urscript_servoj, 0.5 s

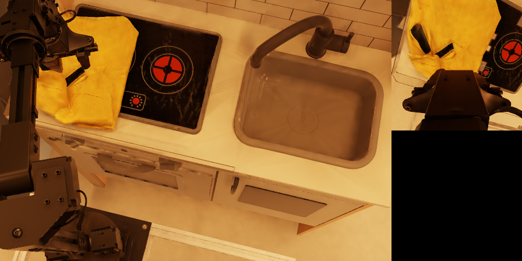R joints 23 -2 22 -6 67 4, 260 91 112, 5 -7 -100, 36 -93 9, 35. Camera -10 -163 796, 28 6 -96, 21 -98 0
servoj([0.3953, -0.0328, 0.3914, -0.1127, 1.1647, 0.0716])
rq_move(98)

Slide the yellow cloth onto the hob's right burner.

servoj([0.1904, 0.0550, 0.4521, -0.0347, 1.0183, 0.0959])
